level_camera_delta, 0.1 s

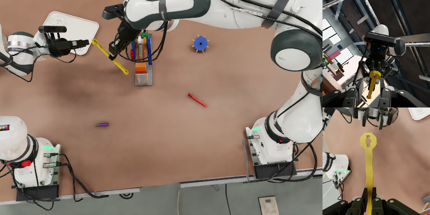R -199 811 502, -56 76 -32, 40 60 69, 12. L -329 823 575, 88 -45 -14, -45 -71 -54, 32. Camera 1088, -1 94 33, 100 1 0

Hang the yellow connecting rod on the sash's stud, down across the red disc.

R475496518493510507489
